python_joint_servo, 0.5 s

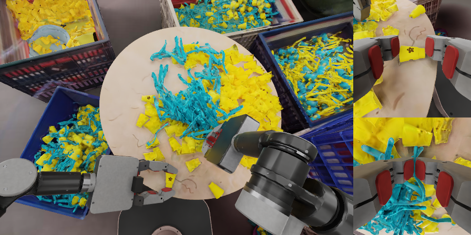R joints -57 110 -145 53 8 -83 1, 475 -178 28, 16 -1 -99, -79 60 -13, 12. L joints -119 -102 121 -33 -70 57 109, 341 -27 26, -9 -82 -56, -97 20 -14, 52. Camera 393 9 668, 27 -10 -96, -7 -99 9
right.servo_j([-0.996, 1.919, -2.526, 0.926, 0.145, -1.453, 0.025])
right.gripper.move(0.012)
left.servo_j([-2.070, -1.785, 2.112, -0.572, -1.230, 0.988, 1.906])
left.gripper.move(0.052)

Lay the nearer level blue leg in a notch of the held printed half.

right.servo_j([-1.004, 1.905, -2.524, 1.000, 0.143, -1.503, 0.027])
right.gripper.move(0.011)
left.servo_j([-2.066, -1.774, 2.124, -0.581, -1.241, 0.984, 1.903])
left.gripper.move(0.051)
